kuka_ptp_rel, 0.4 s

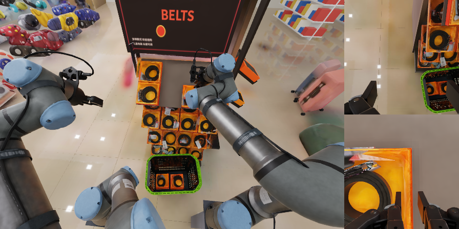R joints -63 -91 -98 -44 89 -68, 633 -144 1258, 55 25 -80, 83 -2 56, 23. L joints -45 -53 -110 -86 71 41, 369 364 1306, 48 1 -88, -1 -100 -2, 88. Camera -48 -45 1777, 64 4 -77, 8 -100 1

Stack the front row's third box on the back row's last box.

R: PTP_REL {A1 -0.39, A2 -1.19, A3 -0.20, A4 1.38, A5 0.19, A6 -0.25}
R: GRIP(22.8)
